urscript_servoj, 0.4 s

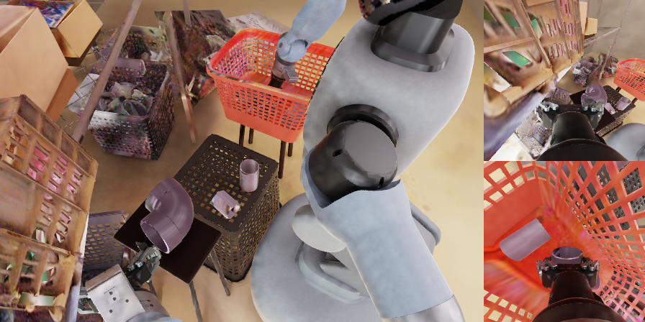R joints -145 -32 55 85 -14 11 -8, 408 -406 375, 22 17 -96, 64 71 28, 94. L joints 130 -51 -111 -123 -50 34 51, 303 450 766, 75 -29 -59, -39 -92 -4, 103. Camera -7 522 1334, 30 -53 -79, -87 -49 0
servoj([-2.5317, -0.5538, 0.9513, 1.4826, -0.2491, 0.1952, -0.1339]) # right
rq_move(22) # right
servoj([2.2620, -0.8916, -1.9298, -2.1537, -0.8781, 0.5968, 0.8832]) # left
rq_move(0) # left

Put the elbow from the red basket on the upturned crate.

servoj([-2.5328, -0.5526, 0.9518, 1.4808, -0.2497, 0.1959, -0.1326]) # right
rq_move(121) # right
